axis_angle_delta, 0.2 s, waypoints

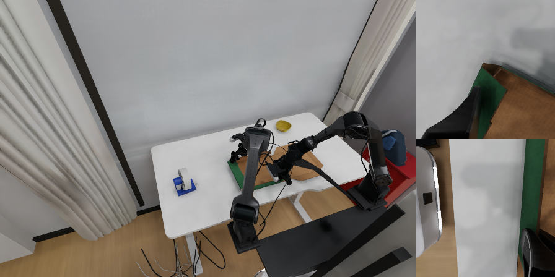R 207 12 40, 5 14 -99, 100 2 6, 3. L 395 156 56, 12 36 -92, 46 -84 -28, 98. Camera -323 530 961, 70 -20 -69, -28 -96 -1

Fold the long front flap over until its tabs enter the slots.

right position: -0.5 -0.6 -0.7; rotation: -0.76 0.64 -0.07 1.7; gripper: 0.0
left position: 0.4 -1.4 0.1; rotation: -0.88 -0.32 0.34 3.7; gripper: 9.8
